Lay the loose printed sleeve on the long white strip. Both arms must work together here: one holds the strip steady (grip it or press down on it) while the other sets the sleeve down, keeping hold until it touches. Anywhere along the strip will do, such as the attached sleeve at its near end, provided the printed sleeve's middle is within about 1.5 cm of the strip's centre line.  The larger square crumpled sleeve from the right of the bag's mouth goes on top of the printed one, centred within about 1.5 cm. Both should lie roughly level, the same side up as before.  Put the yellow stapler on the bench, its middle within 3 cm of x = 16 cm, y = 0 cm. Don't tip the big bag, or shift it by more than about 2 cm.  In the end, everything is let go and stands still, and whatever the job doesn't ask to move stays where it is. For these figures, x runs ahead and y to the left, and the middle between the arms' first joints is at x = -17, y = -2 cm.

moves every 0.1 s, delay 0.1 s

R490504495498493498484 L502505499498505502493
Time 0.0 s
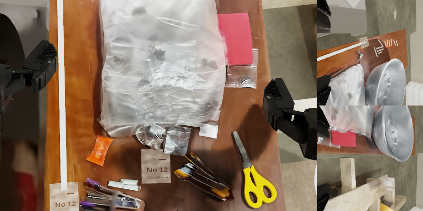C575 R560701318496559581600501504082e558661185 L449696334520555581597500476082e422661202

R480509489495486495484 L504510498497509503493
R475512486494483494486 L503511498497511504487
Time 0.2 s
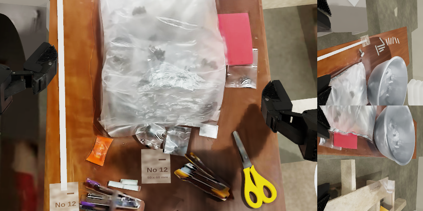C575 R557702317492560579599499510077e561661185 L450698333523557579596500472081e420661203

R473511486494482494492e539491503 L504511497496512504490e470492515
R474510487494482494500e539490508 L504511498496512504486e470491518
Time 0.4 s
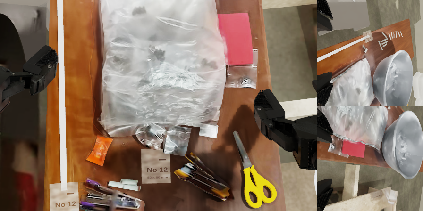C575 R552705314485564575597496523067e567660185 L451700333528559576593502464074e415660205

R475509488495483493500 L504511499496512504490
R472510488495483494500 L505512498497511504487
